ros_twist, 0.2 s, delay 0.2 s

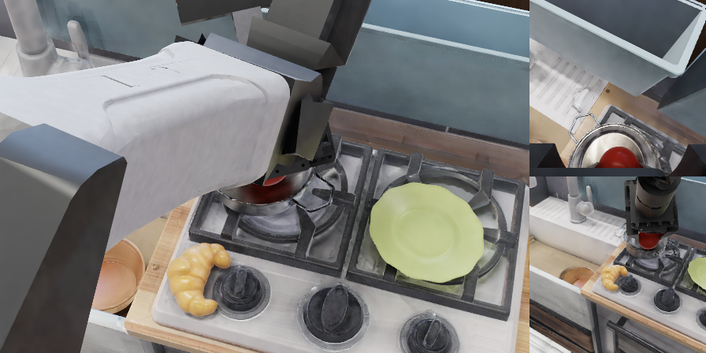R 377 -26 50, 59 28 -75, 49 -87 6, 41. Camera 5 -132 595, 54 15 -83, 28 -96 0

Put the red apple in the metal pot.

twist: {linear: {x: -0.008, y: 0.006, z: 0.000}, angular: {x: 0.04, y: 0.01, z: 0.04}}
gripper: {position: 0.055}
